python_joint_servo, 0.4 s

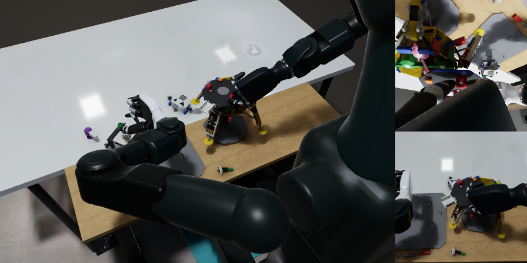R joints -100 -47 104 -25 -85 -5 0, 405 2 243, 51 39 -76, -59 81 2, 15, tips -31 64 213, -23 97 206, -28 67 143, -46 80 131, -69 89 130. L joints -63 46 -84 -10 94 7 -61, 540 292 149, 57 64 -51, 76 -65 4, 41, tips 5 61 219, 0 122 214, 16 73 153, 34 84 140, 58 94 142. Camera -140 383 901, 56 -28 -78, -45 -89 0
right.servo_j([-1.747, -0.826, 1.814, -0.437, -1.487, -0.093, 0.007])
right.gripper.move(0.015)
right.move_thumb(-0.031, 0.064, 0.213)
right.move_index(-0.023, 0.097, 0.206)
right.move_middle(-0.028, 0.067, 0.143)
right.move_ring(-0.046, 0.080, 0.131)
right.move_little(-0.069, 0.089, 0.130)
left.servo_j([-1.093, 0.803, -1.472, -0.169, 1.638, 0.123, -1.066])
left.gripper.move(0.041)
left.move_thumb(0.005, 0.061, 0.219)
left.move_index(0.000, 0.122, 0.214)
left.move_middle(0.016, 0.073, 0.153)
left.move_ring(0.034, 0.084, 0.140)
left.move_little(0.058, 0.094, 0.142)

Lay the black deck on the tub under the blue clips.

right.servo_j([-1.713, -0.795, 1.826, -0.440, -1.519, -0.076, 0.027])
right.gripper.move(0.000)
left.servo_j([-0.987, 0.683, -1.429, -0.127, 1.767, 0.105, -1.150])
left.move_thumb(0.006, 0.062, 0.219)
left.move_index(0.001, 0.121, 0.214)
